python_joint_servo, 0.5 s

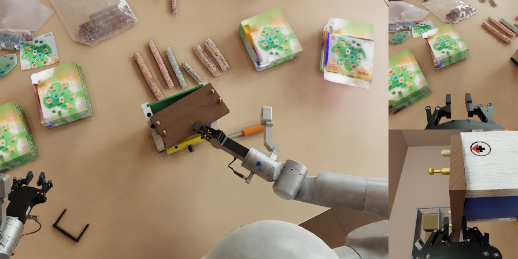R joints 7 52 -60 -113 128 -16 20, 388 -37 193, 76 65 0, 1 0 -100, 19. L joints -4 108 51 -113 -86 -16 -7, 397 384 195, 77 -32 -56, -39 -92 0, 23. Camera 130 64 1126, 27 -9 -96, -32 -95 0
right.servo_j([0.121, 0.912, -1.042, -1.978, 2.228, -0.279, 0.353])
right.gripper.move(0.019)
left.servo_j([-0.072, 1.883, 0.897, -1.964, -1.493, -0.287, -0.130])
left.gripper.move(0.023)

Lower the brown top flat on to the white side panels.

right.servo_j([0.148, 0.912, -1.037, -1.932, 2.246, -0.195, 0.369])
right.gripper.move(0.015)
